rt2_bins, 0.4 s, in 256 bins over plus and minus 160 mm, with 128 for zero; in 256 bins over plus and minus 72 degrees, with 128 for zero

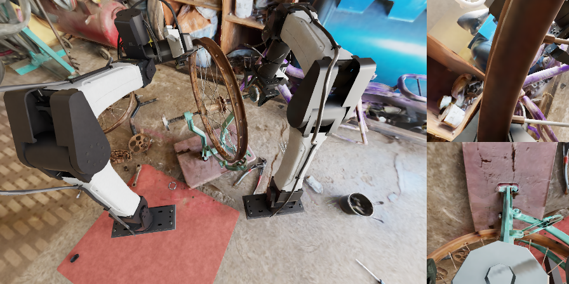R 373 -212 391, 3 20 -98, -95 -29 -9, 98. L 445 -19 547, 31 -95 0, -59 -19 -79, 14. Camera -60 -3 790, 51 -6 -86, -12 -99 0

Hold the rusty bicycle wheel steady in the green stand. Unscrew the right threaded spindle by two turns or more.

0 128 127 128 128 128 128 0 128 128 128 128 128 128 254
